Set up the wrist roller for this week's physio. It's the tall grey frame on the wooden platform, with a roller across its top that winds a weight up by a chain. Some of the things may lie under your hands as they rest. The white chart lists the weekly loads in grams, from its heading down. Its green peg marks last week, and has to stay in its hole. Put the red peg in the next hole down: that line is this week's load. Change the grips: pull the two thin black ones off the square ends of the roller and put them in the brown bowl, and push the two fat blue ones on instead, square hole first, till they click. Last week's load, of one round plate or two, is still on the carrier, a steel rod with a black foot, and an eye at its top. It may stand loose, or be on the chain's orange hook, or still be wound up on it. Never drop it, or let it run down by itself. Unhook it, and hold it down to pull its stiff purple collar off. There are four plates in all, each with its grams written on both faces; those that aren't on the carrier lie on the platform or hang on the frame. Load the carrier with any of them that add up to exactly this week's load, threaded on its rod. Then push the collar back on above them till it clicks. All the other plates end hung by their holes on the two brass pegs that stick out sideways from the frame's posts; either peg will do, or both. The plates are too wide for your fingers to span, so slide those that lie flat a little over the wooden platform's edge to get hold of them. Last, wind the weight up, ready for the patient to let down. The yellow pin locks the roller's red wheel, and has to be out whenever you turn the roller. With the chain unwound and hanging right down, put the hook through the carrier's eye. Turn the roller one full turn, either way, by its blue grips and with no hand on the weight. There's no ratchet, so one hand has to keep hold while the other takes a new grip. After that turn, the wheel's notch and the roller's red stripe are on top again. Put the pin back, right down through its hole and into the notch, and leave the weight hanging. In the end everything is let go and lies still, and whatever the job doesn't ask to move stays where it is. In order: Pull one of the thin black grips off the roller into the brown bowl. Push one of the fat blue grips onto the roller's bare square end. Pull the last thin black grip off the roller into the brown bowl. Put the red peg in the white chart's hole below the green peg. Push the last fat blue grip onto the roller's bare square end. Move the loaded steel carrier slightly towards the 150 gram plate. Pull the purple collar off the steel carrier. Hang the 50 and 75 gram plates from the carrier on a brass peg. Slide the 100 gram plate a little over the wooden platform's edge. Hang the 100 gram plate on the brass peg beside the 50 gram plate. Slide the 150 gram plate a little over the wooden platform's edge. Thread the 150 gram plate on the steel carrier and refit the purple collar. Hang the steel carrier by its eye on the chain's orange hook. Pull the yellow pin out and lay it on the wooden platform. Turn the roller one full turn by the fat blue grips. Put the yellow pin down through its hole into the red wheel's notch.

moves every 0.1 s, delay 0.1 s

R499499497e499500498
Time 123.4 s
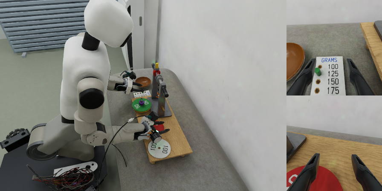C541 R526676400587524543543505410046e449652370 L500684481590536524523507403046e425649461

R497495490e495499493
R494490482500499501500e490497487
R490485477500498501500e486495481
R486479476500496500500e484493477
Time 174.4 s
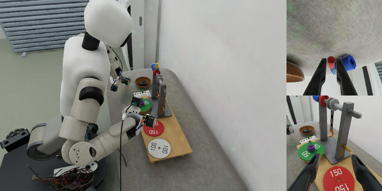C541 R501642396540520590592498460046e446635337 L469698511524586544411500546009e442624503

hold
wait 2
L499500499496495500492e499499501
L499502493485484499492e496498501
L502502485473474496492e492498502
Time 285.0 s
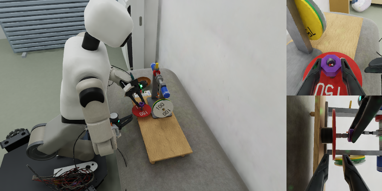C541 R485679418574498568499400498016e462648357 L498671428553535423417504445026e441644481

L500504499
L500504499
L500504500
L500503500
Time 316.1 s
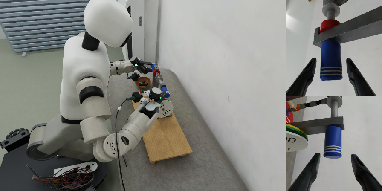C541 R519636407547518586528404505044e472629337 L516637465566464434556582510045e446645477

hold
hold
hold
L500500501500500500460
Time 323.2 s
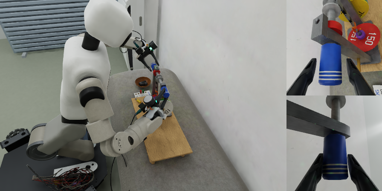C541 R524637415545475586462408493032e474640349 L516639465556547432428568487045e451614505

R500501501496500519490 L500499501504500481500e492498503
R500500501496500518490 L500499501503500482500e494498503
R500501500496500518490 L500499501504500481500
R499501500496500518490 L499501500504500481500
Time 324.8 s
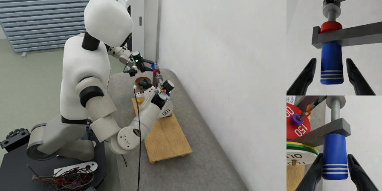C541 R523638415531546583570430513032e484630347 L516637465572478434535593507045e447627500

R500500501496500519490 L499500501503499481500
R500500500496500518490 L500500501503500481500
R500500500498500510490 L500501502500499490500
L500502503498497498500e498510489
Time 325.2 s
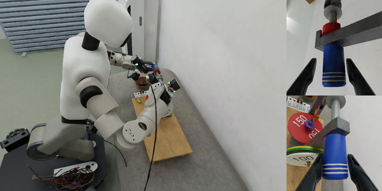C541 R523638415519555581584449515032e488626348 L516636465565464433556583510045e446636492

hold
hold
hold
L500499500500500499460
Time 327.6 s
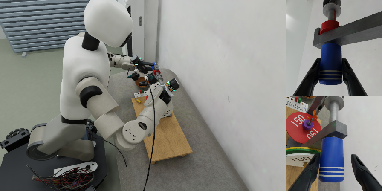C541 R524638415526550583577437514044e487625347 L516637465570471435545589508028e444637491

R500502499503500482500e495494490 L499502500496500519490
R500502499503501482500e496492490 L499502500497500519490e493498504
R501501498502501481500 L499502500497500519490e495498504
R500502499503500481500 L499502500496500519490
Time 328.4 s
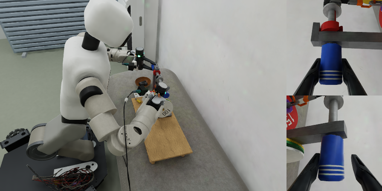C541 R524637415547517587526403504045e482627342 L516638465576510436485599497028e442633497

R500501499503500482500 L499502500497500519490
R500502499503501482500 L500502500497500519490
R500503499503501482500 L499502500497501519490
R500502499504500482500 L499502500497501519490
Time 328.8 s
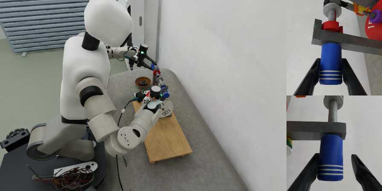C541 R524636415550500587500400500045e481629343 L516638465571526435461592493028e443631498

R500502499504500482500 L499502500496500519490
R500502500503501482500 L499502500496500519490
R500502500503501482500 L499502500496500519490e510483509
R500502499503500483500 L499502500497500519490e511471515
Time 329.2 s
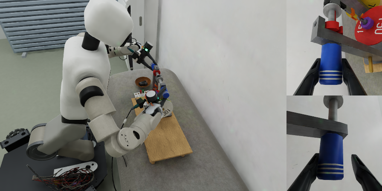C541 R524636415547481586471404494045e480632345 L516638465562541433436576487028e447627499

R500502499503500483500 L499502500498501519490
R500502500503501482500 L499502500497501520490
R500502500504501482500 L498502500497501520490
R500501499502501490500 L498502501499501511490
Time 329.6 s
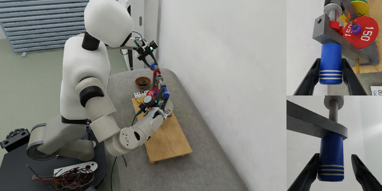C541 R524636415539464585445417490045e480634348 L516639465548554430417553484028e452617503

R501502499
hold
hold
hold
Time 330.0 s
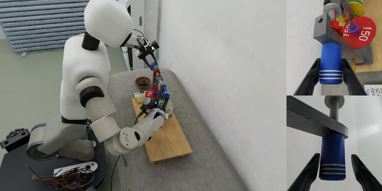C541 R524636415539463585444418490045e480635349 L516639465546555430416552485028e454614504

R500501499500500500460
R500501500500500500460
R499500500500500500469
R499500500500500500469
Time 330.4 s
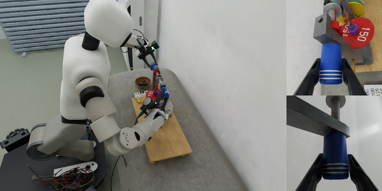C541 R524636415539464585444418490032e480635349 L515639465546555430416552485028e454614504

R499500500500500500469
hold
hold
hold
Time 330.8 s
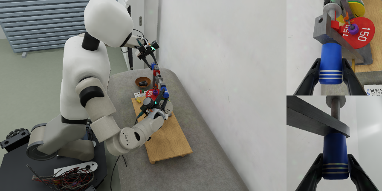C541 R524636415539464585444418490032e480635349 L515639465546555430416552485028e454614504

hold
hold
L500500500500500500519
L500500500500500500519
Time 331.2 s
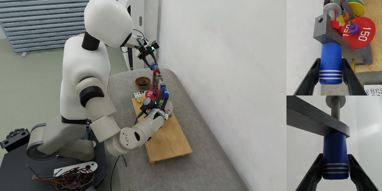C541 R524636415539464585444418490032e480635349 L515639465546555430416552485030e454614504

L500500500500500500515
hold
hold
hold
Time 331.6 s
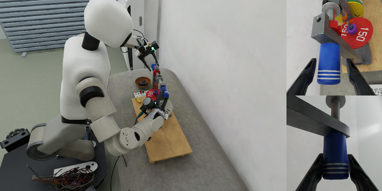C541 R524636415539464585444418490032e480635348 L515639465545555430415551485045e453614504

hold
R501500501498500508490 L499497502501499498500
R501501501497500517490 L498496505501499496500
R500501500496499519490 L496496506501500496500
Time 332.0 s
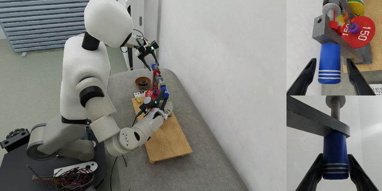C541 R524636415543470585455411492032e480634347 L515638466548554431417554485045e452613504

R500501500496499518490 L496496506501500496500
R500501501496500518490 L496496506500500495500e494487505
R500500501496500518490 L496496505500500495500e494486505
R500501500496500518490 L496495506502500496500
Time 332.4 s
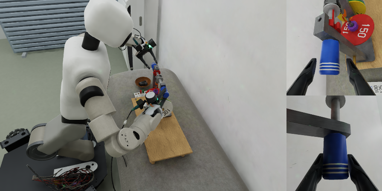C541 R524637415550490586486401497032e480631344 L513636469552551431421560486045e449610506

R500501500496500518490 L496496505501500496500
R500500500498499510490 L497498503
R500500500498499509490 L497499503501500498500
R500500501497500513490 L497497503501500497500
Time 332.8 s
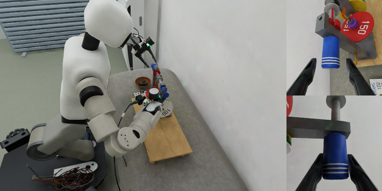C541 R524637415550502587503400500032e481629343 L512636470553550432424563487045e447608507

R500500501498500511490 L497497503
R500500500498500510490 L497498503500500497500e497492502
R500500500498500511490 L497498503500500497500e497492502
R500499500498500510490 L497498503501500498500
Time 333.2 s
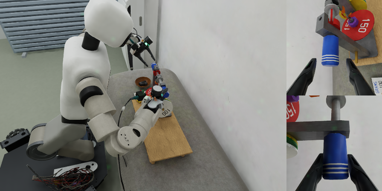C541 R524638415549513586520402503032e481627342 L511635471555548432426566487045e446606508

R500499500498500508490 L498498502
R500499501499500507490 L498499502500500498500
R500499501499499507490 L498499502
R500499501499499507490 L497500502500500499500
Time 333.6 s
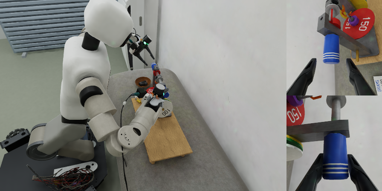C541 R524638415547522586532406506031e482626342 L510634472557547432428569487045e444605509

R500499500499500507490 L497499502501500498500
R500499500499500506490 L498499502
R501499501499500505490 L499499501
R501499501499500506490 L498499501500500499500
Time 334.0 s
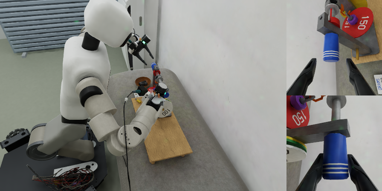C541 R524638415545527585540409508031e483626342 L509634473558546433429570488045e443605509

R500499500499500508490 L498499502500500498500
R500500500499500509490 L498500502500500497500
R500499500498500510490 L498499502
R501499501499500506490 L498500501
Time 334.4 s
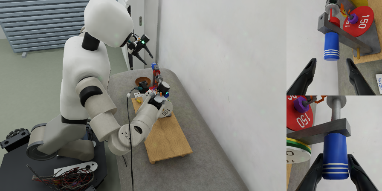C541 R523638415541535585552415510031e484625343 L508633474559545433432572488045e442604509

R501499501499500509490 L499500500501500498500
R500499500497500516490 L499501500501500496500
R500499500496500518490 L499501500501500495500
R501499501497500518490 L498501500501501496500
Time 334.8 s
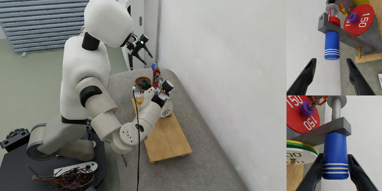C541 R523639415531547583571431513031e486624344 L508633474562542433436576489045e441604509

R501499501499500510490 L498501500
Re503495500 L499501500
Re502495499
hold
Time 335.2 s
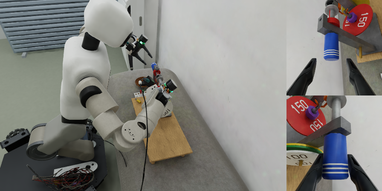C541 R523639415528549583574434513031e487623345 L508633474562542433437577489045e441604509

hold
hold
hold
hold
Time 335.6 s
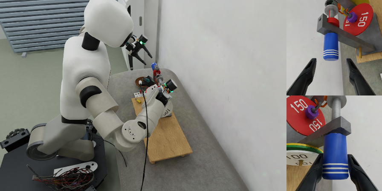C541 R523639415528549583574434513031e487623345 L508633474562542433437577489045e441604509

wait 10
L501501499499497500500e499501500
L502504498497491501500e497502500
L501508498494484503500e495502500
L499512499493479506500e494502500
L495516501494478509500e494502500
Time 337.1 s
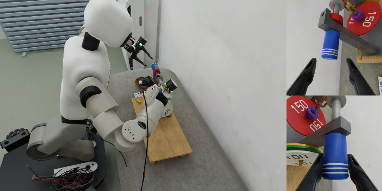C541 R523639415528549583574434513031e487623345 L508637473574540446438572470045e439605509

L492516502494481510500e494502500
L493511501496487508500e496501500
L497504500499495503500e499500500
hold
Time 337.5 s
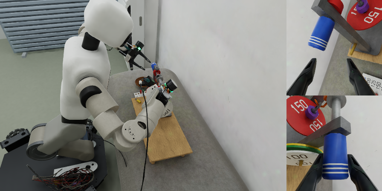C541 R523639415528549583574434513031e487623345 L506641474579546458438564454045e438606509

hold
hold
hold
L501503500499499502500e502502500
L503511497498496506500e506507499
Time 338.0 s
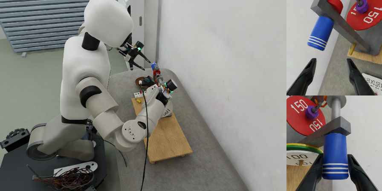C541 R523639415528549583574434513031e487623345 L506642474579546459438563453045e439607509

L503523493497493511500e512513497
L502533488495491516500e516518495
L498542482494491522500e519523492
L492546476495491525500e520526489
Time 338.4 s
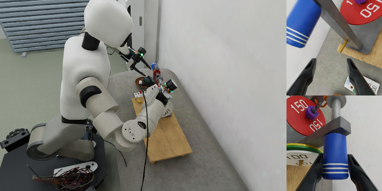C541 R523639415528549583574434513031e487623345 L507655470570562466432545442045e444613507

L486546472496492527500e519526486
L480543469496494528500e517525484
L477537469497496527500e515523483
L476529471498498523500e512520484
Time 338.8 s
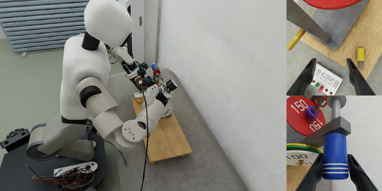C541 R523639415528549583574434513031e487623345 L499673458543585470427513433045e451622501

L480520476499500518500e508515487
L487511485500500511500e505509491
L495504493500500504500e502504496
L498501498
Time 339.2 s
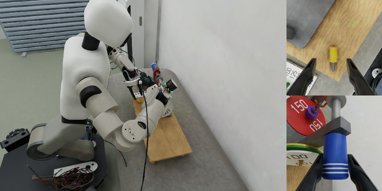C541 R523639415528549583574434513031e487623345 L493678452528591470426501433045e453627497

hold
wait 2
L503508497499500500500e502504496
L508520493497500498500e505510489
L507523492497501498500e505511488
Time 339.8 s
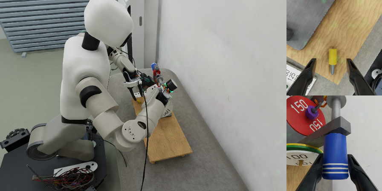C541 R523639415528549583574434513031e487623345 L495682451530590468426500432045e454628496

L502512496e502506494
L500502498
hold
hold
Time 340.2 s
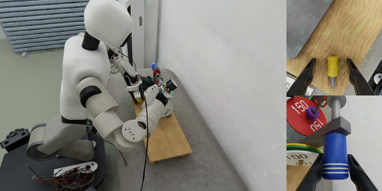C541 R523639415528549583574434513031e487623345 L495685450530590467426500433045e455631493

hold
hold
L500500500500500500460
L500500500500500500460
L500500500500500500470
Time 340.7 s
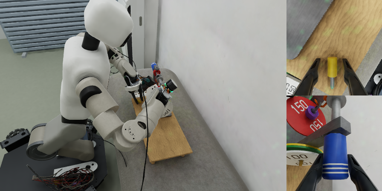C541 R523639415528549583574434513031e487623345 L495685450530590467426500433012e455631493

L500500500500500500489
L500500500500500500489
L500500500500500500489
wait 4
L500495500e500498502
L500485500e500493506
L501483501e501492507
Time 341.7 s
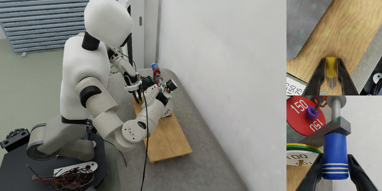C541 R523639415528549583574434513031e487623345 L495683449529590467425499433012e455630494

L502491501e500496503
L501498502
hold
hold
